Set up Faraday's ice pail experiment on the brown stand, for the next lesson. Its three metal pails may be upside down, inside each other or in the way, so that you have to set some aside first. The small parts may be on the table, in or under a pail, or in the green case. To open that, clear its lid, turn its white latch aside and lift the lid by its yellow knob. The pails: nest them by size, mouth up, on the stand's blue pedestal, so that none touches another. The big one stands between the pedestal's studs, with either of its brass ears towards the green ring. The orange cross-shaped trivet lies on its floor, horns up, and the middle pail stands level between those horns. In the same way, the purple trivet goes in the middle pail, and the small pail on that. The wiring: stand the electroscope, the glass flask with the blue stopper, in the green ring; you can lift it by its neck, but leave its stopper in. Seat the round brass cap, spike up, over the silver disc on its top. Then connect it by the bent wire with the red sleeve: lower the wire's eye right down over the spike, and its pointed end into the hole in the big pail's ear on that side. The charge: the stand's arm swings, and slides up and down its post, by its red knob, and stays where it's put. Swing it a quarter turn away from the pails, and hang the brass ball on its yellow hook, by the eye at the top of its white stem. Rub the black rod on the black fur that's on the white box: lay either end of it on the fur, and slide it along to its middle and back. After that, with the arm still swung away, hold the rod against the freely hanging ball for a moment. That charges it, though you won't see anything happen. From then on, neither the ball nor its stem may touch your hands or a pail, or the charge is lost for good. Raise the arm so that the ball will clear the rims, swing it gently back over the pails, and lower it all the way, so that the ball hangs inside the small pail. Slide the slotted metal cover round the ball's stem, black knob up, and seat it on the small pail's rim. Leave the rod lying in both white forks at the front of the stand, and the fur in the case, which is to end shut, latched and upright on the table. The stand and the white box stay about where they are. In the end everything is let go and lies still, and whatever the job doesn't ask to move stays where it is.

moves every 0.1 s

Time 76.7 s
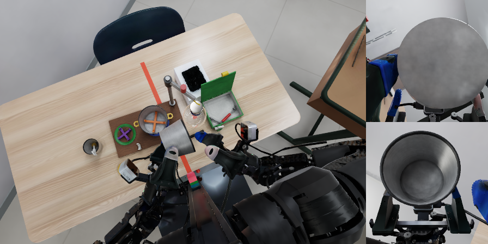C578 R511612260414466537483589543092e599598250 L495608262532463587515411456073e442611182

R486495505
R485493505500498501500
R491496503
R493496503
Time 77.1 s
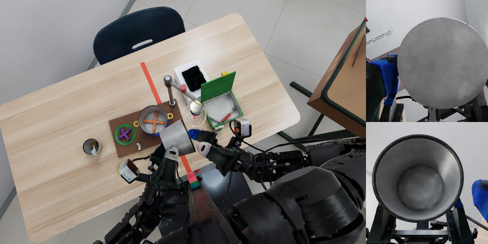C578 R507610262413466536483589543092e597601250 L495608262532462587515411456073e442611182

R492496503
R492495504
R492496503
R494497502
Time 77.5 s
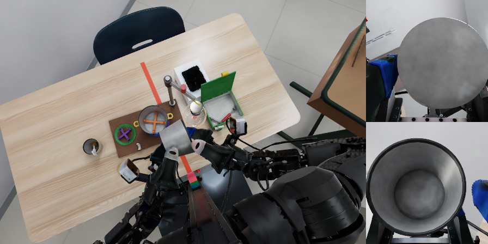C578 R504609263413466536483589543092e596603251 L495608262532462587515411456073e442611182

R494496502
R493497503
R495497503
R497498501
